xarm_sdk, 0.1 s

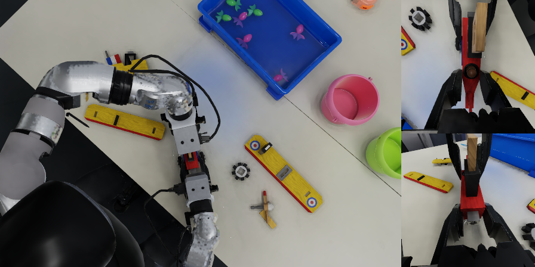R 213 -28 40, 55 74 -39, 80 -60 0, 34. L 252 24 62, -23 -31 -92, -80 60 0, 28. Camera 192 -68 905, 10 8 -99, 65 -76 0
right.set_servo_cartesian([213.5, -27.6, 40.3, -179.7, -67.2, 52.9])
right.set_gripper_position(352)
left.set_servo_cartesian([252.2, 23.9, 62.2, -179.8, -22.5, -126.9])
left.set_gripper_position(285)

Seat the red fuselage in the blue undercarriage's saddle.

right.set_gripper_position(0)
left.set_servo_cartesian([253.6, 25.5, 57.8, -179.6, -22.1, -126.9])
left.set_gripper_position(0)
